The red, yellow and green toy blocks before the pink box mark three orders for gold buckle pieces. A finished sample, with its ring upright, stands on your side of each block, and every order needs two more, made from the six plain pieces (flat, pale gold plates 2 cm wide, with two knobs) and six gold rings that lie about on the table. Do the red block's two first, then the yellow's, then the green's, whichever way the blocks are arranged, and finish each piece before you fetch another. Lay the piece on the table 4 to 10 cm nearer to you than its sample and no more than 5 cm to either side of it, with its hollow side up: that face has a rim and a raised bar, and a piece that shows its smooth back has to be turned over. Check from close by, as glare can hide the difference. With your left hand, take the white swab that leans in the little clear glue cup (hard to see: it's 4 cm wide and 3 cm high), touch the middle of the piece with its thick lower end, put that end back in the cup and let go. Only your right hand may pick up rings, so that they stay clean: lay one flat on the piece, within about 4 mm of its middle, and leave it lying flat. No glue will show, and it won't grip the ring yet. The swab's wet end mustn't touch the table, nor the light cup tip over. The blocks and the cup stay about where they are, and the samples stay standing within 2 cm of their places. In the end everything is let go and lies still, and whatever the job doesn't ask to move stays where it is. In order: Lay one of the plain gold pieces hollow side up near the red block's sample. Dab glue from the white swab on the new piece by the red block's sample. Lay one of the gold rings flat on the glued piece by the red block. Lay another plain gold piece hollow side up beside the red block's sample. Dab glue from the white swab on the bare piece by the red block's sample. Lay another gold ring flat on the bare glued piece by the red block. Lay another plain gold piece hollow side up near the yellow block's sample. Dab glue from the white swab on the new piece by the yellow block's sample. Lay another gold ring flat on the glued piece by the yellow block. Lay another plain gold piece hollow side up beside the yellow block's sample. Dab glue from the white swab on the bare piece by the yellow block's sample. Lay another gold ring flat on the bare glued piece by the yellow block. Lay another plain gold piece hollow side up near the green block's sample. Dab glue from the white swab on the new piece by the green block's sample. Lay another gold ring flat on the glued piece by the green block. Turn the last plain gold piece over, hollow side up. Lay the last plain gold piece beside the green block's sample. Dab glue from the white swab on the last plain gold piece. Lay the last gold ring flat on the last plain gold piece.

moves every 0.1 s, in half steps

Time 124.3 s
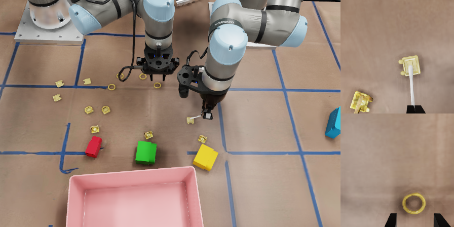C560 R499696390500600500400500498036 L536690352500600500515500599002

L501498504
L501498504
L501498504
hold
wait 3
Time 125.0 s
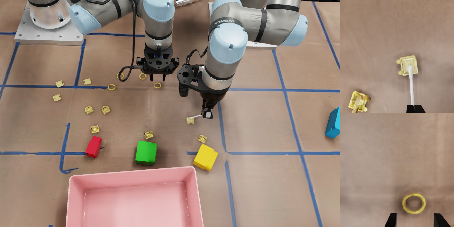C560 R499696390500600500400500498036 L536690352500600500515500599002

hold
L500502498
L500506498
L500506498
L500508498
L500510498
L500512500
L500512500
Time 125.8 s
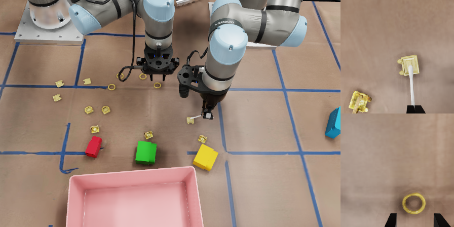C560 R499696390500600500400500498036 L537690352500600500515500599002

L500512500
L500510500
L500508500
L500508500
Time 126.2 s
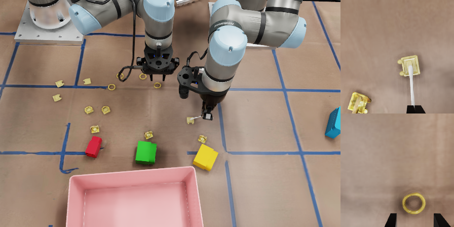C560 R499696390500600500400500498036 L537691352500600500515500599002

L500508500
L500506500
L500506500
L500504500
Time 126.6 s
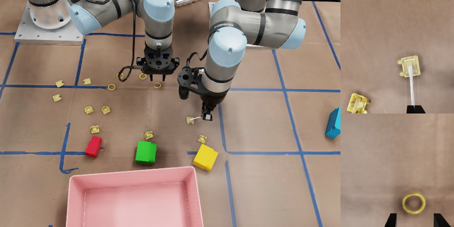C560 R499696390500600500400500498036 L537692352500600500515500599002

L500504500
L500504500
L500500500
hold
L500498500
hold
L500466500
L500436500
L500436498
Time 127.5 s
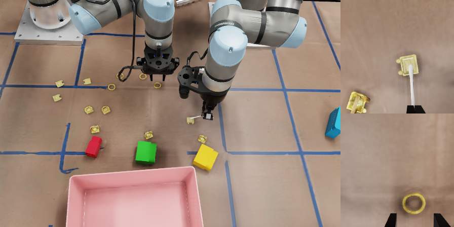C560 R499696390500600500400500498036 L537690352500600501515499599002

L500448498
L500466498
L500480498
L498488498
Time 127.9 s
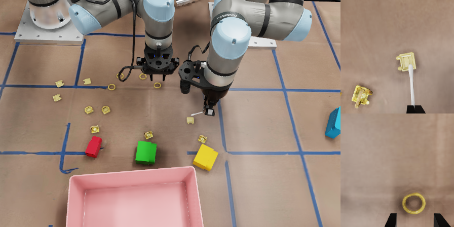C560 R499696390500600500400500498036 L537685352500600501515499599002

L498492498
L498496498
hold
hold
